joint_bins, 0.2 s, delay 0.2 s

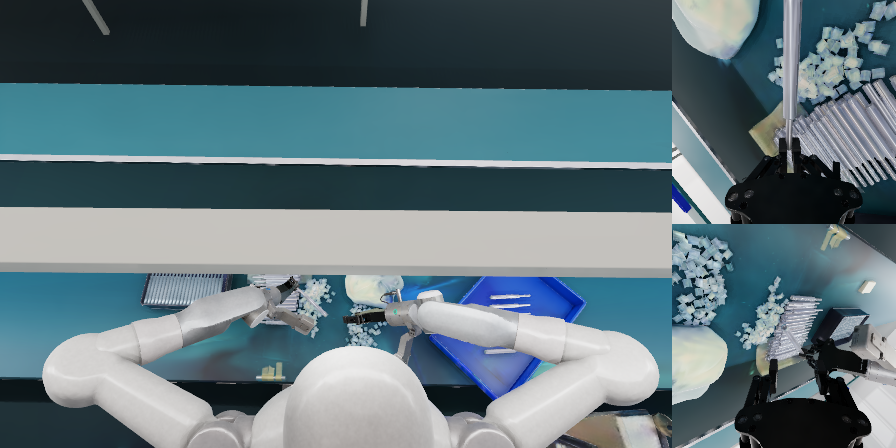R joints -75 121 60 -132 -34 -22 23, 283 -22 211, 10 67 -74, -35 72 60, 40. L joints 75 119 -46 -123 4 19 -27, 395 154 119, 45 -34 -83, -59 58 -56, 5. Camera 67 26 1244, 43 0 -90, 1 -100 0

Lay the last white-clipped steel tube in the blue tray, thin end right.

128 128 128 128 128 128 128 149 130 131 118 120 156 107 145 0
